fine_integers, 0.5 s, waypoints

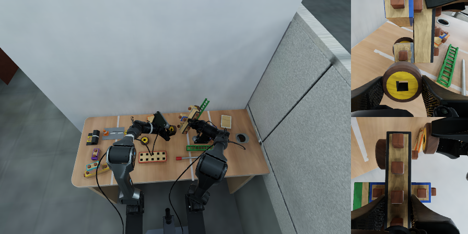R 375 -155 162, 70 55 -45, -23 77 59, 31. L 357 -40 105, 25 -76 -59, -89 -43 17, 51. Camera -173 -37 1026, 56 -3 -83, -4 -100 0
37488,-15467,16172,570,21453,8477,3133,35711,-4040,10532,20577,-11684,8865,5074

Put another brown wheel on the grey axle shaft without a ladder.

37486,-15469,16188,569,21452,8472,0,37136,-6221,12182,20427,-12001,8763,1027
